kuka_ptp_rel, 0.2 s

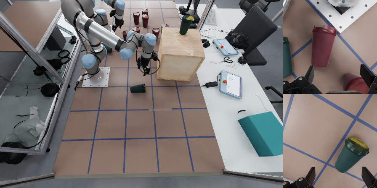R joints 68 -87 110 -105 -100 -51, 448 -463 190, -19 -11 -98, 50 -87 0, 89. L joints -116 -77 -126 -87 95 194, 192 152 170, -27 22 -94, 64 76 0, 88. Camera 422 -1121 993, 2 48 -87, 100 -2 1

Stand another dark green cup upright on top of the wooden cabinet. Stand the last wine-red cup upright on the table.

R: PTP_REL {A1 -2.61, A2 4.04, A3 -1.17, A4 -0.32, A5 0.32, A6 6.88}
L: PTP_REL {A1 -2.62, A2 -0.69, A3 -2.93, A4 4.04, A5 -0.02, A6 0.15}
L: GRIP(88.6)
